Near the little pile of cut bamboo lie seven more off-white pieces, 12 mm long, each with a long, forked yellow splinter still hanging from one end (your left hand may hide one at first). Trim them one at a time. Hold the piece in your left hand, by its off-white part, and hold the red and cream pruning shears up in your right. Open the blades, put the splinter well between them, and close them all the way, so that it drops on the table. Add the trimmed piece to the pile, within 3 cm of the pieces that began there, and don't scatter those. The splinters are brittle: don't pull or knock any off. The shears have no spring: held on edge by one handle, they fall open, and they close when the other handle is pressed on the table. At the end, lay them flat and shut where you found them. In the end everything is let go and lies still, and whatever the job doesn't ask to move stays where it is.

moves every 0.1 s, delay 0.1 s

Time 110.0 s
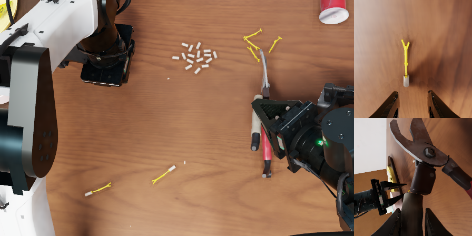C568 R510701331437536569517593467020 L453718358501600505512495599024

L500517494495501501500
L500514495495501501500
L500514494495501501500
L500514495495501500500
L501513495496501500500
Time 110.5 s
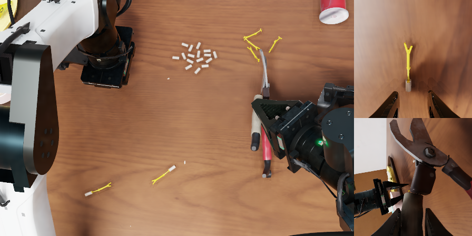C568 R510701331437536569517593467020 L453719357500600503512497599024

L501510496497501500500
L501505498
L500504499
L500503499
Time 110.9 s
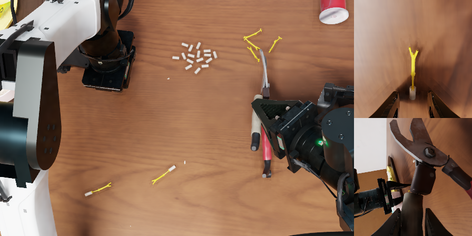C568 R510701331437536569517593467020 L453721357500600501512499599024

L501503499499501500481
L500504499499501500481
L500504498499501500493
L500503498
